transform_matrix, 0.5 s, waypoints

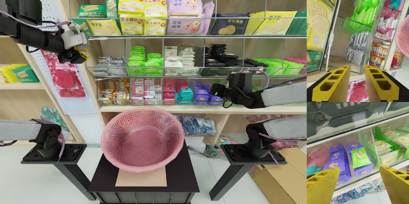R 297 -392 139, 92 -24 -32, -30 -94 -17, 85. L 244 294 347, 82 -38 -42, -54 -30 -79, 29. Camera -251 -1 428, 83 0 -55, 0 -100 0
right matrix: 0.257 -0.300 0.919 0.297 -0.252 -0.938 -0.237 -0.392 0.933 -0.171 -0.316 0.139; gripper: 0.085
left matrix: -0.172 -0.542 0.823 0.244 -0.877 -0.296 -0.378 0.294 0.448 -0.787 -0.425 0.347; gripper: 0.029

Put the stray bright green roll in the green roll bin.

right matrix: 0.262 -0.286 0.922 0.307 -0.073 -0.958 -0.277 -0.393 0.962 0.005 -0.272 0.119
left matrix: -0.172 -0.542 0.823 0.244 -0.878 -0.295 -0.378 0.295 0.448 -0.787 -0.425 0.346; gripper: 0.028
